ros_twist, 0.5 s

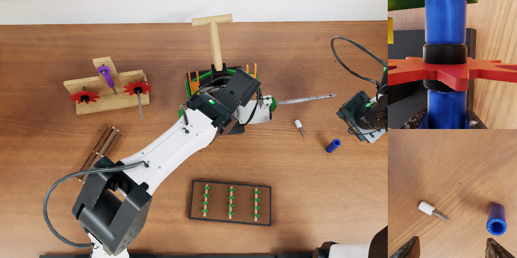R 343 -323 147, 35 3 -94, -70 -65 -28, 42. L 377 -47 128, 46 -24 -86, -89 -12 -44, 22. Camera 25 41 881, 37 2 -93, 0 -100 -2

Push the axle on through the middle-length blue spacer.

right_twist: {linear: {x: 0.043, y: 0.020, z: 0.023}, angular: {x: 0.27, y: -0.21, z: -0.58}}
right_gripper: {position: 0.041}
left_twist: {linear: {x: 0.000, y: 0.000, z: 0.000}, angular: {x: 0.00, y: 0.00, z: 0.00}}
left_gripper: {position: 0.012}
